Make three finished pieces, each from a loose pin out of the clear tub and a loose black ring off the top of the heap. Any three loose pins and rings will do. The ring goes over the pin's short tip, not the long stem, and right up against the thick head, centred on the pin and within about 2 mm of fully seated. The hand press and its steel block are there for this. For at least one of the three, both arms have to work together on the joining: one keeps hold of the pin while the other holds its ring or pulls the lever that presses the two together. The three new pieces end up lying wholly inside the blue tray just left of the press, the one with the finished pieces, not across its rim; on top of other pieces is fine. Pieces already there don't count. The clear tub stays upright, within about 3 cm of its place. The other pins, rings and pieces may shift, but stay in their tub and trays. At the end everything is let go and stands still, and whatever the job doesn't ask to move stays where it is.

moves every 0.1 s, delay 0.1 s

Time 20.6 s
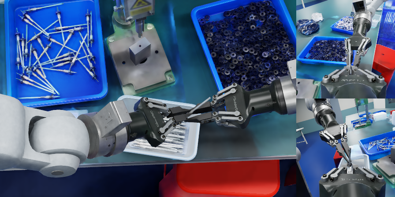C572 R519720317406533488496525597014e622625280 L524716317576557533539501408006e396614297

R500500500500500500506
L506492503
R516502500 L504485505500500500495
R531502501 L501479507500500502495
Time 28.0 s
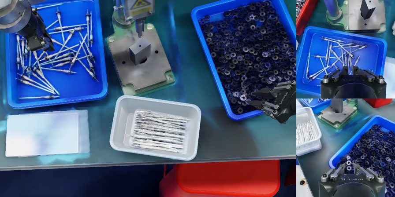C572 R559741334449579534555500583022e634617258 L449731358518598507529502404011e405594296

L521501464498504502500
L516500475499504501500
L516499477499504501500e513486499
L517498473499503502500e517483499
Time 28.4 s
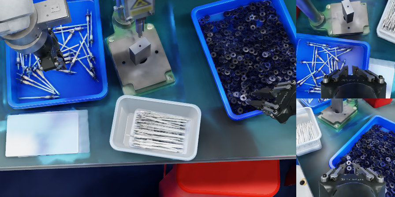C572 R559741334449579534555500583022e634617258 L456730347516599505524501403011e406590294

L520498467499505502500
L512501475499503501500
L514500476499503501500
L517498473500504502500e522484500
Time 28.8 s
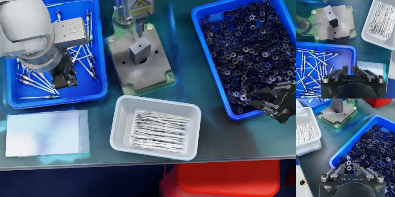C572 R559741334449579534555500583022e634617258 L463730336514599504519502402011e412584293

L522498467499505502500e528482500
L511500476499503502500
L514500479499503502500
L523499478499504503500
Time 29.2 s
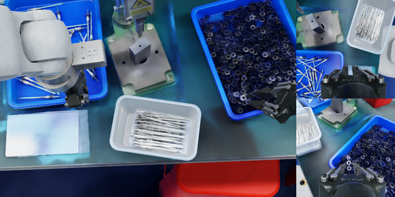C572 R559741334449579534555500583022e634617258 L470729327512599503514502401011e419580294

L527499476499505502500e525493504
L528500484499506503500e529496505
L531500490500507504500
L532501494500506503500
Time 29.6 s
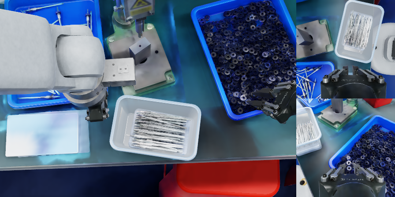C572 R559741334449579534555500583022e634617258 L481728320508600502506501400011e429578295

L530502500499506503500
L532502506499506503500
L535501510500506502500
L522501507500504502500e515510507
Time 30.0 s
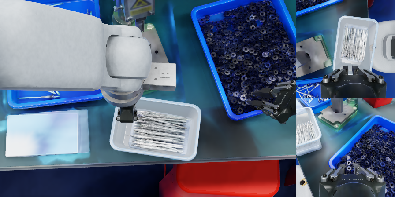C572 R559741334449579534555500583022e634617258 L497729321503600500495500400011e443581299

L521507506500503502500e514515509
L525512504499504502500
L526511504500504502500
L514506504
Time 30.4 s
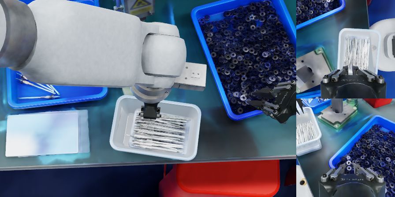C572 R559741334449579534555500583022e634617258 L506732323500600501489501401011e449588302

L507510501
L504514500
L504515498
L504511499
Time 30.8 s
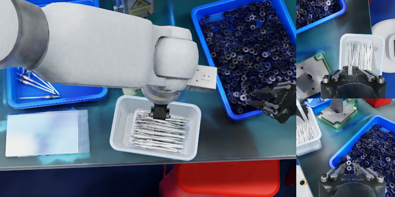C572 R559741334449579534555500583022e634617258 L509736323500600501489501401011e450594305

L502509500
L501507500
L501507500
L502507499
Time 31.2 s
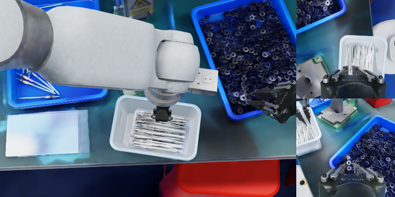C572 R559741334449579534555500583022e634617258 L510739323500600501489501401011e450598307

L502507499
L501506499
L500504500
hold
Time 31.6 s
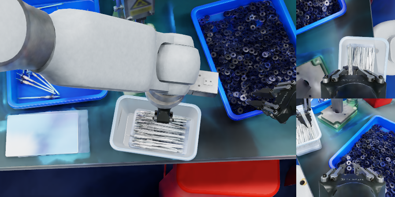C572 R559741334449579534555500583022e634617258 L510741323501600500489501401011e450600307

hold
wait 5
R498504502 L500505500500500500500
R496508503 L501508500
R497507503 L500506500
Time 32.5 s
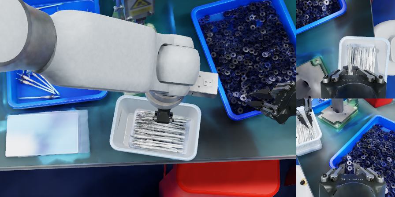C572 R558742334448579533555501583022e634617259 L510743323501600500489501401011e450601308

R498505503 L500503501
R498505504 L500503501
R498505504 L500504500
R499505504 L500503500
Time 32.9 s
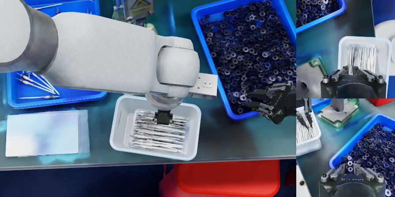C572 R557745334448579533555501583022e633618262 L510745323501600500489500401011e450603308

R498504504
R497504504
R498503504
R500501503
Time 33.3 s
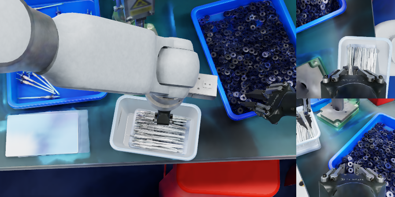C572 R556746335448579533555501583022e632619264 L510745323501600500489500401011e450603308

R501501502
R501501502500501500478 L500500500500501500489
R501501502500501500478 L500500500500501500489
R501501502500500500488 L500500499500500500495
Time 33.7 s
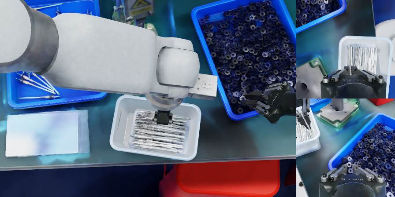C572 R556747335448579534555501583013e632619264 L510745323501600501489501401006e450603308

R501500501500500500488 L500500499500500500495
R501500500500500500488 L500500499500500500495
hold
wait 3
L502485500500499497495
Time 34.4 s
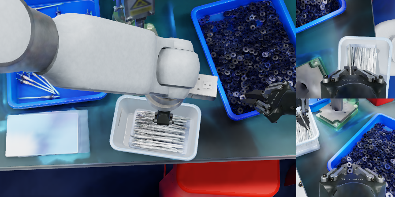C572 R556747336448579534555501583013e632619264 L510745323501600501489501401005e449603308

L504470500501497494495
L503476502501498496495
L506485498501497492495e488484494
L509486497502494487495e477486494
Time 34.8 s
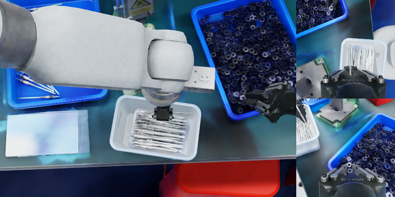C572 R556747336448579534555501583013e632619263 L513736322511599501493502400005e442597307

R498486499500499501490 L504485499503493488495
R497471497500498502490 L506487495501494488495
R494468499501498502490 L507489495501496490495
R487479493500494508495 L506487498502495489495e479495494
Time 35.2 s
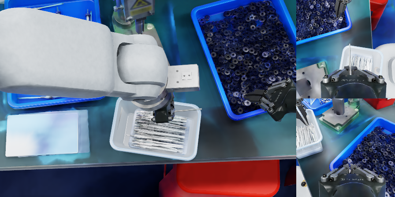C572 R556740335447578532554502584002e633617260 L515731322526596506503506400005e432595305

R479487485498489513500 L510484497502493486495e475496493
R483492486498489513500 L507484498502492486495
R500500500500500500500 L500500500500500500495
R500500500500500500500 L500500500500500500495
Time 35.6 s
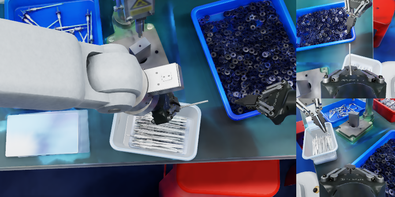C572 R551736331435572525545509589000e634618259 L517727321539592510511506401005e422595302

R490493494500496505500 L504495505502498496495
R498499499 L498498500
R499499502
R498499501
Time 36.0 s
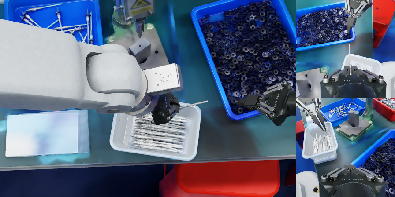C572 R549735329432569523542511590000e634618258 L518725322542590512513507401005e422595302

R498499501
R502500502500508498514
R505501502500516496509
R504501496499517496512
R504501495499517496506
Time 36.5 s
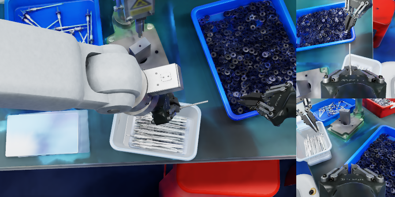C572 R552735331440572533556509583009e636618254 L519725322542590512513507401005e422595302

R504502496500518496511
R504503495500518497508
R504506494499515497505
R504508495499513497500
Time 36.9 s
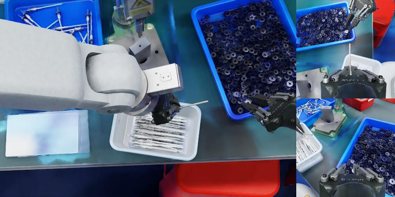C572 R556737331455576547576504565020e638620248 L519725322542590512513507401005e422595302

R502506497499510498500
R500505496499507499500
R501504498500506499500
R501504498500505499500
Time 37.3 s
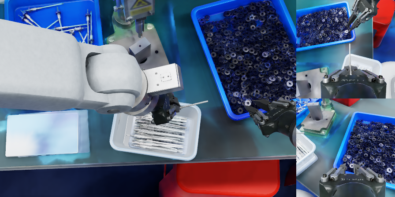C572 R559740330466578553586502551020e638622249 L519725322542590512513507401005e422595302

R501504498500505498500
R501504499500506498500
R499503498499504499500
R498501498
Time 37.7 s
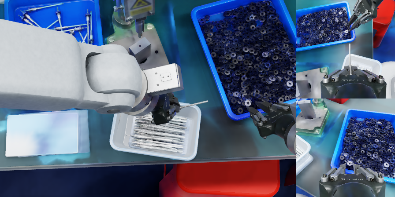C572 R560742330473579555590500545020e637622251 L519725322542590512513507401005e422595302

hold
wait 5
R501503500505506503500
R502505501510512505500
R500510496508511504500
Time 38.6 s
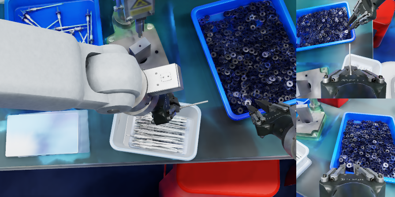C572 R560742331476573564593500536020e637624253 L519725322542590512513507401005e422595302

R498509498505507503500
R497507501502503501500
R499506504e494499516
R500504506e493497516
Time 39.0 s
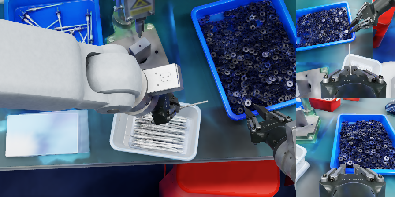C572 R559745331478570568595501530020e635627257 L519725322542590512513507401005e422595302

R502503504
R502503505
R501504505
R501503504
